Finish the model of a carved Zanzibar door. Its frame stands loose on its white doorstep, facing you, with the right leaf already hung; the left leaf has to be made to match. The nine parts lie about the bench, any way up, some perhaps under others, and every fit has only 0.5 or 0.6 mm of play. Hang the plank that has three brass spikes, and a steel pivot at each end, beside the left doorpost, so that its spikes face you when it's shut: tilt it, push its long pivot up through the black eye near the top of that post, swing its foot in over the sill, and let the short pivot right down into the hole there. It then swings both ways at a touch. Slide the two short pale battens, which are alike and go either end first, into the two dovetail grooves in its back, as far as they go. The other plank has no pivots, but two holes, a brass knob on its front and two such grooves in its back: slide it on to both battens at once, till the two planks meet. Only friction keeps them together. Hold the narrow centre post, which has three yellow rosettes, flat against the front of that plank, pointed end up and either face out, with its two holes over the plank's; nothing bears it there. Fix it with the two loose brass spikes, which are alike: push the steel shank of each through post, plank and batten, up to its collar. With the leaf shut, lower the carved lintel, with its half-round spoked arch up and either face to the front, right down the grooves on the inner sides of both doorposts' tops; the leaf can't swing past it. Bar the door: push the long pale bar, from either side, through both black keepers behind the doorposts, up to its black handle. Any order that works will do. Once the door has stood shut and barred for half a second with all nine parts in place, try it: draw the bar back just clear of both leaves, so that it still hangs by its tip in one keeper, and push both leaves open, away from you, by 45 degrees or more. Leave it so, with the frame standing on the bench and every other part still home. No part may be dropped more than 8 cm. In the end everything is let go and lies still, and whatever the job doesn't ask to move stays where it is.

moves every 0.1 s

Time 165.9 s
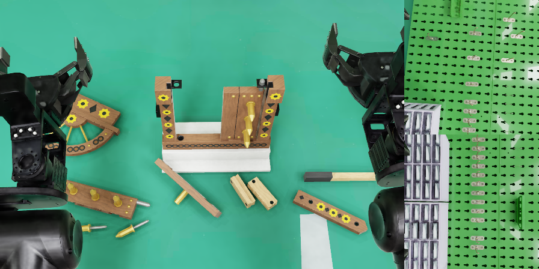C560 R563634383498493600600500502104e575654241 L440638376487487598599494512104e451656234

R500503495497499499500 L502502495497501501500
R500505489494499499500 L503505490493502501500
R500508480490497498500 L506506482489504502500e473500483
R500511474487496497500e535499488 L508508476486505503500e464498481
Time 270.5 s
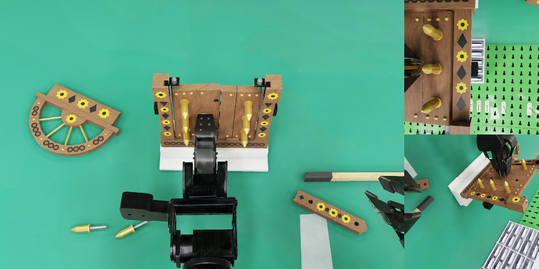C560 R565664323456560567571479567025e644593230 L502672360500500600499400500010e455654241

R504512512495493493500 L500500498500500500514
R506514515494491491500 L500500499500500500511
R507516519494490490500 L500500499500500500508e494497508
R507517520493489490500 L502500499e493496510
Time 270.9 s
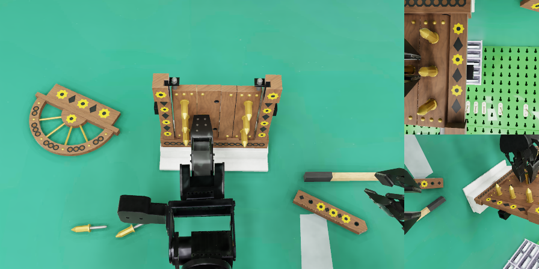C560 R568671328456572554558477578025e642597237 L501673359499501600498400501020e453654241

R507518520492488491500 L505496496
R507519520492488491500 L503499491
R507520520492487491500 L500503483
R506520519492487492500 L500504478
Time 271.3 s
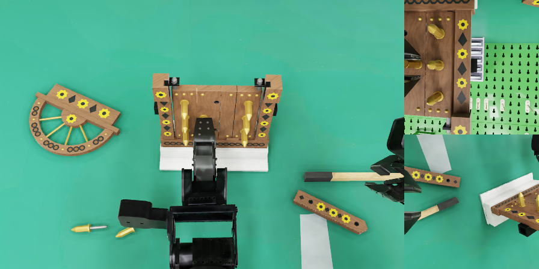C560 R571680335458583535538481590025e636601248 L502671355499499600499400499020e451654241

R507520519492487493500 L500504479499501501500
R506520519492486493500 L499504483498501502500
R507520520492486494500 L494502485497501506500e480496504
R507520519491485494500 L492501484497502509500e474494508
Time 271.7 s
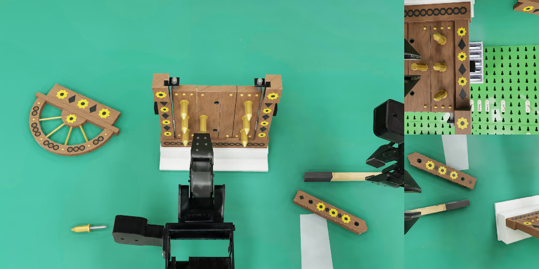C560 R574688342460590515516490598025e628605260 L500672349500502600505400502020e446654239

R508520518492487495500 L489498487497504513500
R506518517493488496500 L487500489495505516500
R505514512495491497500 L484499491495506517500
R503510510496494498500 L483499491496506517500
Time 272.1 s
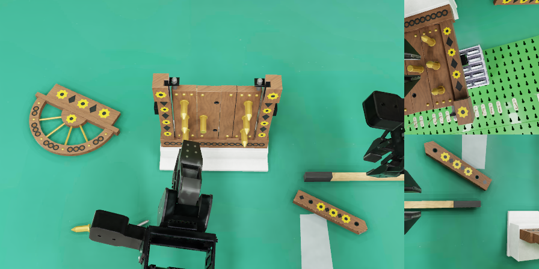C560 R577694347463593501500499600025e618607270 L495670345506510599527404508020e433649243

R501505505498497499500 L483499492496506518500
R500502503 L483500492496507517500
L482499492496507517500e465480502
L480500491496506517500e466479499
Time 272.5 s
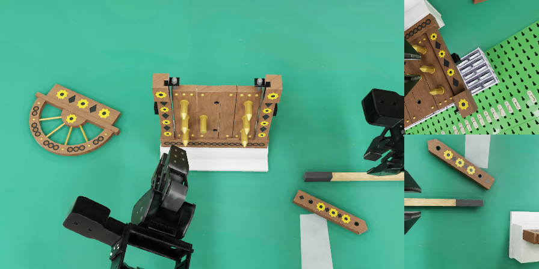C560 R577694348464593499498500600025e615608271 L489669341512517598552415509020e419641245

L479499492496506516500
L480499492496507516500
L481498493497508516500
L481499492497508516500
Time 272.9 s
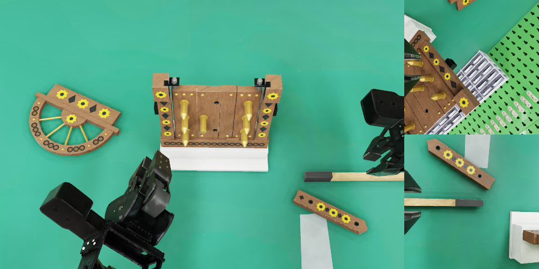C560 R577695348464593499498500600025e615608271 L482668338517525595572431505020e406631244

L480499492497508515500
L480499492497509515500
L479499492498509515500
L479498492498509515500
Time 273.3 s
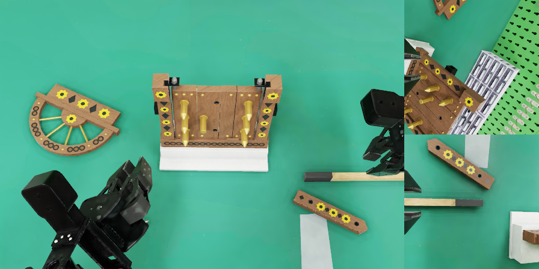C560 R577695348464593499498500600025e615608271 L475668335523533592587450496020e396619242

L480498491498509515500
L480496492498509514500
L480498492498509513500
L480497492498510513500
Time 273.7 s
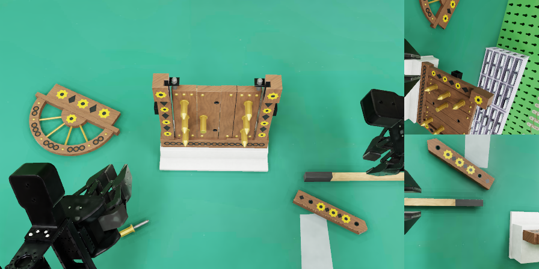C560 R577695348464593499498500600025e615608271 L469667331529540587594471482020e389608238

L480498491499510513500
L480496492499510513500
L480497491499510513500
L480494493500511512500
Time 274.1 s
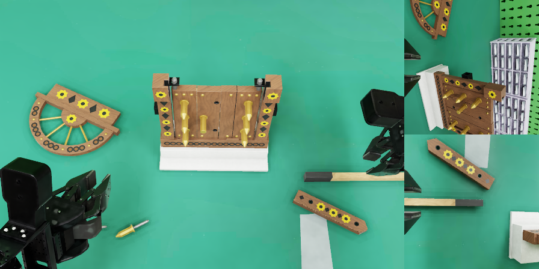C560 R577695348464593499498500600025e615608271 L462666328534547581594492466020e385598233

L481495493500511511500
L481495493500511511500
L483496492500510510500
L485495493500509508500
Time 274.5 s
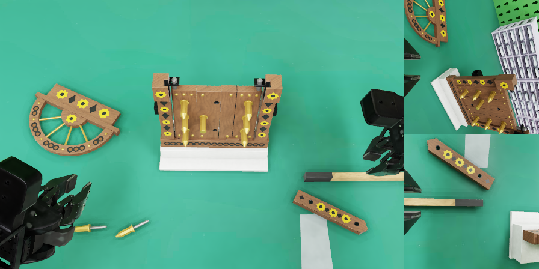C560 R577695348464593499498500600025e615608271 L455665325538553576586509450020e383591227

L490496494500507505500
L492496495500505504500
L494498494499505503500
L494497494499505502500
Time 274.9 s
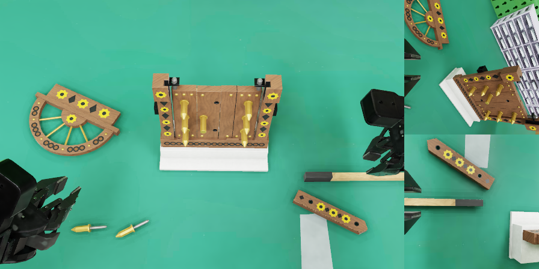C560 R577695348464593499498500600025e615608271 L451664324540556573579518442020e382588225

L494498495499504502500
L494498495499504502500
L495498495500504501500
L497498496
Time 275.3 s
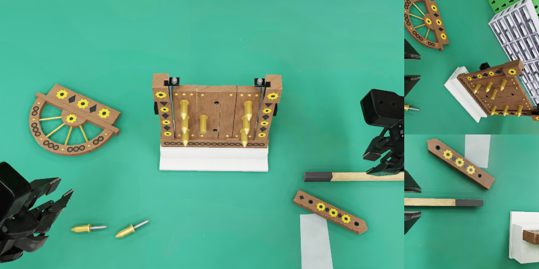C560 R577695348464593499498500600025e615608271 L449663323542557571574523437020e382586223

L499500496
L501501496498499498500
L501501496498500498500
L502500496498500497500
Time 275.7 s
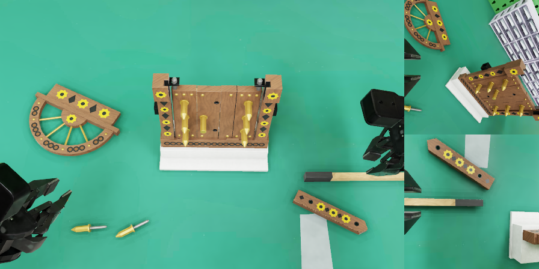C560 R577695348464593499498500600025e615608271 L449663323542557570574523437020e382586223

L502499497498499497500
L500501497
L501500498
hold
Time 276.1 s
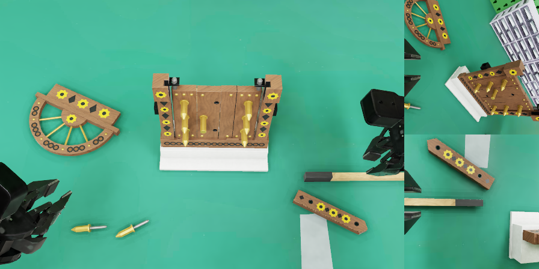C560 R577695348464593499498500600025e615608271 L449663322542558570575522437020e382586222

hold
hold
hold
R499503499
R499507499
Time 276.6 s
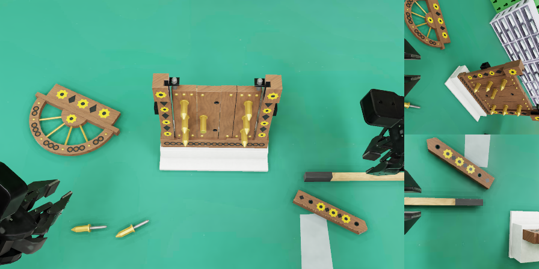C560 R577695348464593500498500600025e615608272 L449663322542558570575521437020e382586222

R499513499
R499517498
R499518497
R499518497
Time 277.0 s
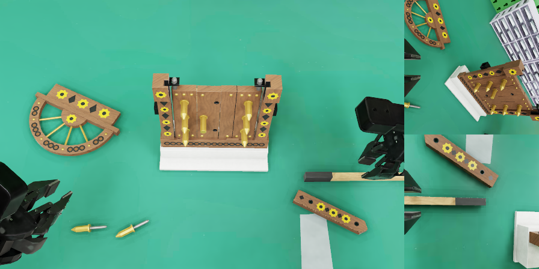C560 R576700348464593500498499600025e612611272 L449663322542558570575521437020e382586222

R499515498
R499513498
R499509498
R500507498
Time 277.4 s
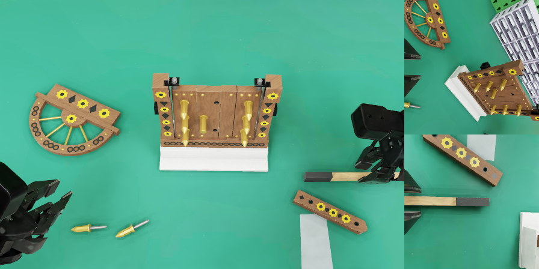C560 R576704348464593500498500600025e610613273 L449663322542558570575521437020e382586222

R500504498499501500475
R500503498499501500475
R500502498500501500485
R499502498500500500489
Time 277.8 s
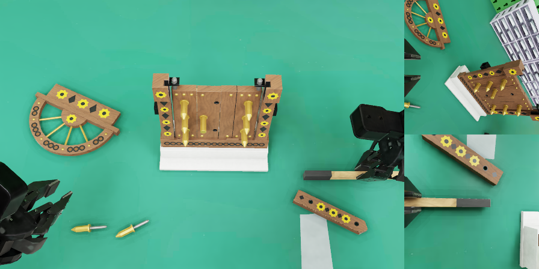C560 R576705348464593500499499600012e609613273 L449663322542558570575521437020e382586222

R500502498499500500489
R501502498499500500489
R501497498
R501492498
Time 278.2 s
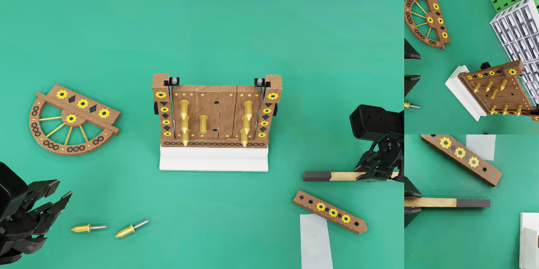C560 R576705348464593499499500600012e610612273 L449663322542558570575521437020e382586222

R501482500
R501472502
R500473503
R500477503
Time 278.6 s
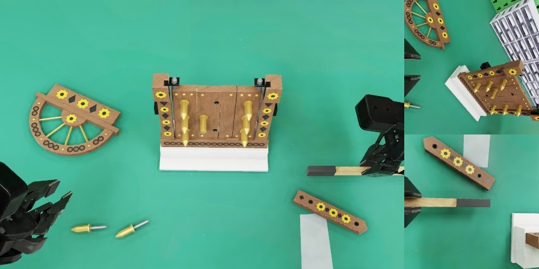C560 R576697347464593499499501600012e614609272 L449663322542558570575521437020e382586222

R500487502
R500493503
R500497502
R500497502
R500497502
R500497502
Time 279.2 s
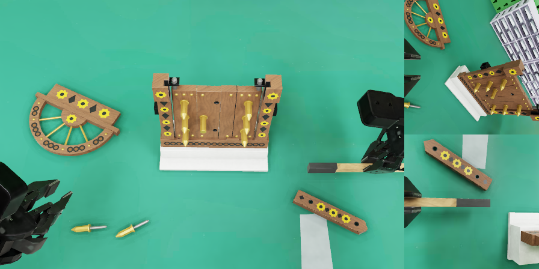C560 R576695347464593499498500600012e615608272 L449663322542558570575521437020e382586222

R500498501
hold
hold
hold
R492496496501501502490 L502500499503502502516
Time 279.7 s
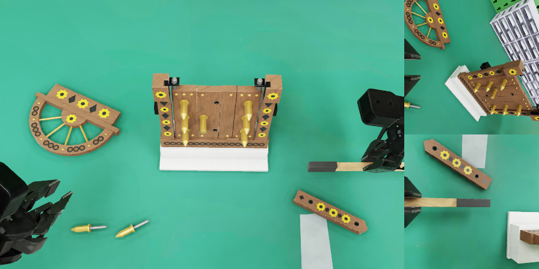C560 R575694348464593500499500600012e616607271 L449663322542557570575522437022e382586222

R485493493501501503490 L505499498505504504516
R476490488501500504490 L508499496507505505511
R470489485502500505490 L510499496509505507500
R474490487502500504490 L509500495507504506500
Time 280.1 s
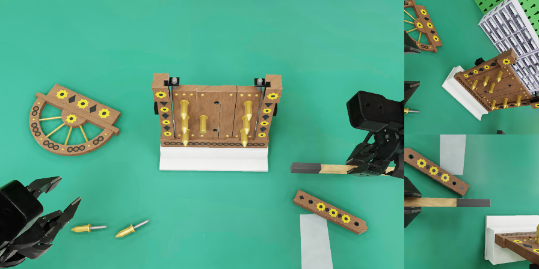C560 R566689343458591502500498600012e619606269 L452662321542553574568535436035e382586222

R476490487501500504490 L510500495506505506500
R472488486501501505490 L510499495508505507500
R469488484502501505490 L511499495509505507500
R469488484502500505490 L511500494508506507500
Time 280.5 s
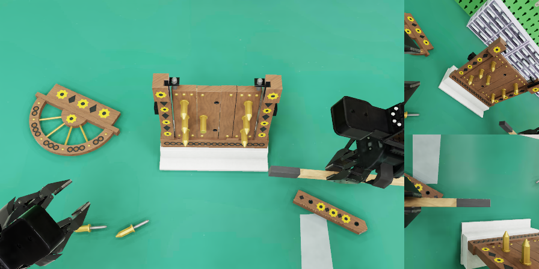C560 R554684338452588505502496600012e622606266 L455661320542549577559550436035e382587223

R469488484501500505490 L511500495508505507500
R469487485501501505490 L511499495508505507500
R469487484502500505490 L512499494508505508500
R470487484502500505490e501508495 L511499495509504508500
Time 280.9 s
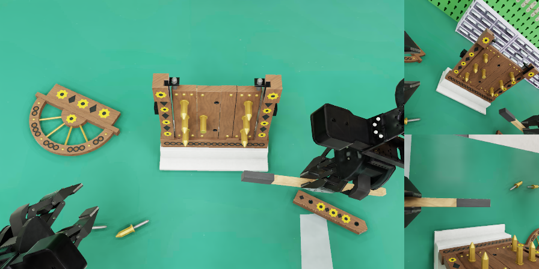C560 R542678332446584507503494600012e623606265 L459660318541544580547564440035e382589224

R469488484501500505490e500510496 L512499494509505508500
R468488484501501506490 L512499494508505508500
R466487483501500506490 L512499494508504508500
R467487483501500506490 L512499495509504507500
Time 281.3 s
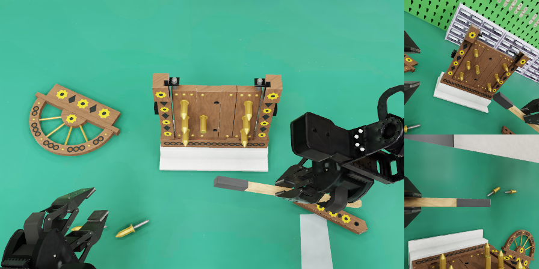C560 R530673326440580509506493600012e622609264 L463659317541538583535577447035e383591225

R467487484501500506490 L512499494508504508500
R467488484501500506490 L511500494508504508500
R467487484501499506490 L512498494509504508500
R467487483501499505490 L512500494509504509500
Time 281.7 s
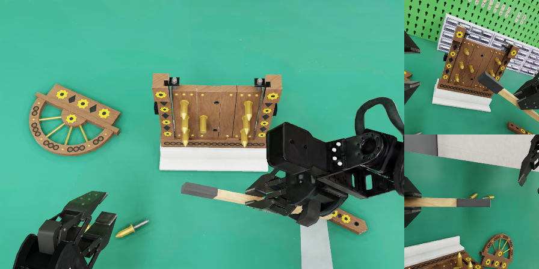C560 R518667320434574511507492599012e620611265 L467658315541533585521588456035e383594227

R467487484501500505490 L514499493510504510500
R474490487501500505490 L511500494507503507500
R480493490500500504490 L513500492508503508500
R483494491500500503490 L514498493512503512500
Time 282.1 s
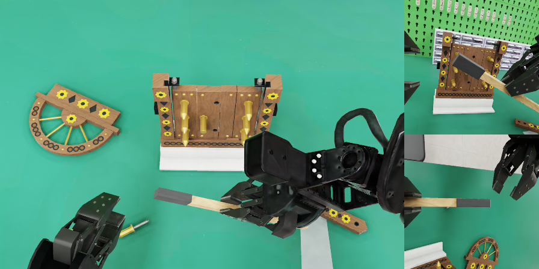C560 R508663315430570512508491599012e618613266 L471657314540525588505595470035e385600230

R488496494 L518500490511504513500
R495499497 L517501490511504513500
R498501499 L516501491511503513500
L516503491511502513500
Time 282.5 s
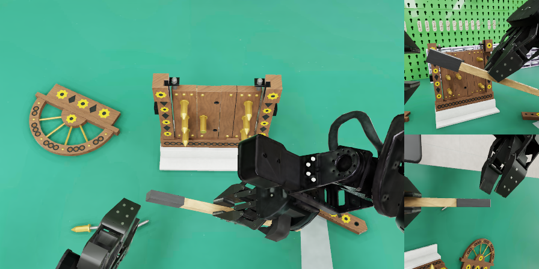C560 R507663314429570511507491599012e617614266 L477655311540517590484598488035e389609235

L515503491511502513500
L513504492509502512500
L510504494507501509500e510517503
L508502496506501507500e508515500
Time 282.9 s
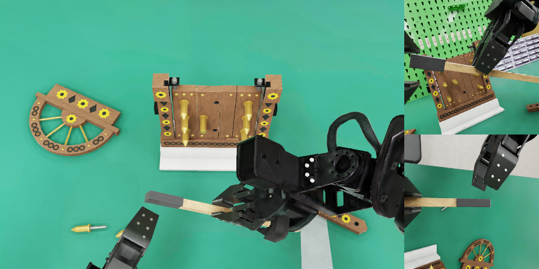C560 R506663314429570511507491599012e617614266 L482654309539511591469595501035e394617239

L506503497505500506500
L507500497506500506500
L507502496505501505500
L505502497504501505500
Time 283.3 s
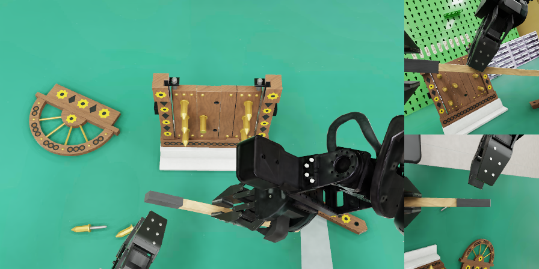C560 R506663314429569511507491599012e617614266 L485654308539507592462592509035e396621240

L505501498504500506500
L504501498503500503500
L502502499e500504494
Le498502494
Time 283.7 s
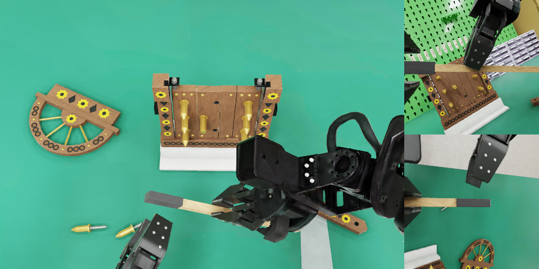C560 R506663314429569511507491599012e617614266 L486654307539506592458590512035e397623240

hold
hold
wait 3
L501499503
L502499506
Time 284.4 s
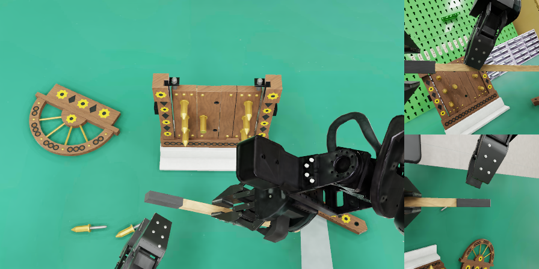C560 R506663314429569511507491599012e617614266 L486654308538506592458590511035e397623240

L504499510500501500500
L505499511
L503498509
L503499507
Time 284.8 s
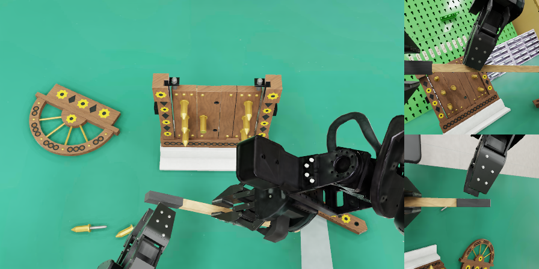C560 R506663314429569511507491599012e617614266 L487654311539506592458590512035e398623241

L503500507e501502498
L504500508e501502498
L502500506
L502500505
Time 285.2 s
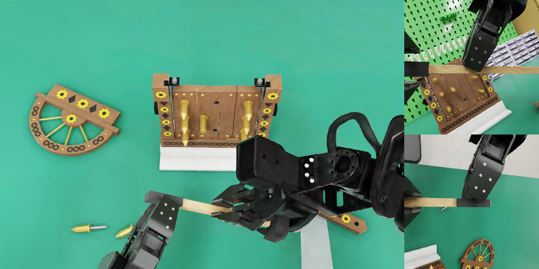C560 R506663314429569511507491599012e617614266 L488654314539506592458590512035e399624241

L502501505
L501500504499500500465
L501500502499500500465
L500499500500500500477
